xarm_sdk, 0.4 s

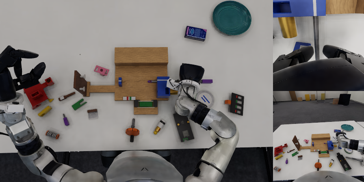R 375 -166 55, 2 -1 -100, 100 0 2, 17, tips -19 68 118, -19 100 118, -53 46 56. L 318 261 389, 59 -79 -15, 46 18 87, 21, tips 7 70 123, 12 105 121, 51 52 62. Camera 147 23 832, 22 1 -98, 3 -100 0
right.set_servo_cartesian([375.4, -166.4, 55.2, 179.0, 0.8, 89.9])
right.set_gripper_position(154)
right.move_thumb(-19.1, 67.8, 118.1)
right.move_index(-18.7, 99.9, 117.8)
right.move_middle(-52.6, 46.4, 55.7)
left.set_servo_cartesian([318.0, 261.5, 389.0, 99.7, 28.5, 41.3])
left.set_gripper_position(189)
left.move_thumb(6.9, 69.5, 122.7)
left.move_index(12.2, 105.1, 121.1)
left.move_middle(50.8, 52.1, 61.7)

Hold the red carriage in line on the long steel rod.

right.set_servo_cartesian([372.0, -239.7, 68.8, 183.5, -23.2, 89.9])
right.set_gripper_position(226)
right.move_thumb(-19.0, 68.3, 117.9)
right.move_index(-18.5, 99.1, 117.6)
left.set_servo_cartesian([318.1, 261.5, 389.2, 99.7, 28.5, 41.3])
left.set_gripper_position(238)
left.move_thumb(6.8, 69.9, 122.6)
left.move_index(12.1, 104.7, 121.0)
